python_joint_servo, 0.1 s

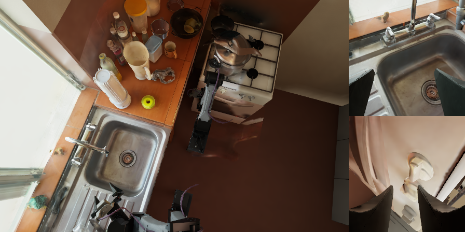R joints -85 147 24 83 7 -90, -28 -573 -168, -6 -76 -64, 6 -65 76, 34. L joints 16 76 30 43 46 2, 378 216 151, 87 -49 -5, -49 -87 2, 87. Camera 84 23 1116, 8 -26 -96, -96 -29 0
right.servo_j([-1.488, 2.572, 0.424, 1.442, 0.129, -1.578])
right.gripper.move(0.034)
left.servo_j([0.287, 1.332, 0.515, 0.742, 0.810, 0.035])
left.gripper.move(0.087)

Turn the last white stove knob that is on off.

right.servo_j([-1.484, 2.586, 0.487, 1.431, 0.137, -1.510])
right.gripper.move(0.033)
